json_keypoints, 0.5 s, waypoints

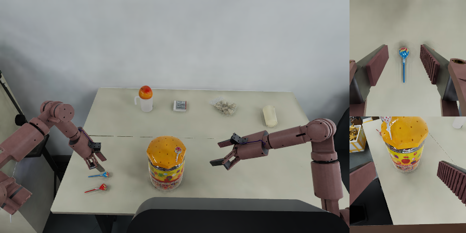R 455 -103 259, 28 68 -68, 92 -40 -2, 81. L 522 333 92, 3 -34 -94, -100 -10 0, 46. Camera -80 49 935, 73 -1 -68, 1 -100 2
{"right": {"points": [421.0, -184.4, 340.0, 408.3, -82.3, 260.1, 501.1, -122.8, 257.8]}, "left": {"points": [517.6, 373.8, 204.7, 488.9, 330.0, 91.8, 554.4, 336.3, 91.9]}}

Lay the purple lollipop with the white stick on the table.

{"right": {"points": [415.6, -113.5, 361.4, 396.8, -4.1, 293.4, 493.4, -34.6, 293.0]}, "left": {"points": [517.5, 373.8, 204.7, 488.0, 330.0, 91.8, 555.1, 336.5, 91.8]}}
